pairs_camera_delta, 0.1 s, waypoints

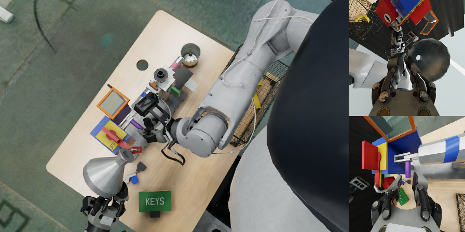R -95 39 878, -74 -3 68, 56 -59 58, 28. L -147 181 760, 40 -90 18, -71 -43 -56, 3. Camera 1107, 0 -20 -98

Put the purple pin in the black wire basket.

R: position x=-13 y=+0 z=+11 rotation rx=+0.4 ry=-0.2 rz=+0.0 grip=-3 | L: position x=+0 y=+0 z=+0 rotation rx=-0.1 ry=-0.5 rz=+0.6 grip=-3
